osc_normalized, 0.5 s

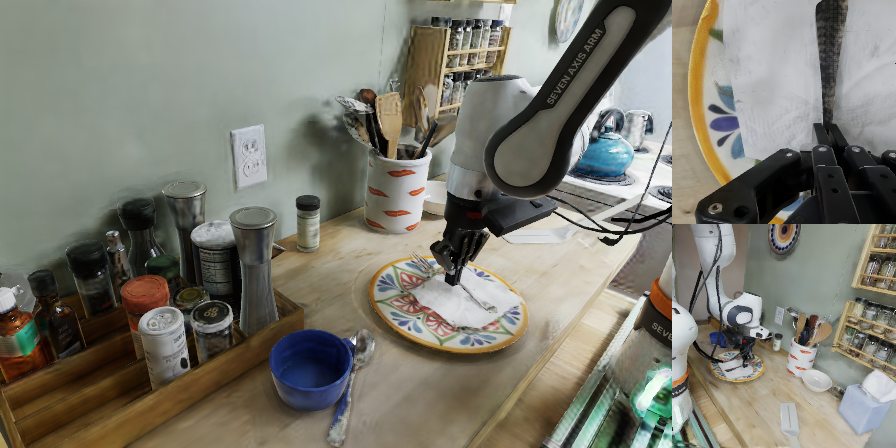R 319 60 32, 1 1 -100, 16 99 1, 6. Camera 29 666 463, 62 -64 -46, -70 -71 4

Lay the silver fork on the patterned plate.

[-0.003, 0.002, -0.003, 0.000, 0.000, 0.000, 0.99]
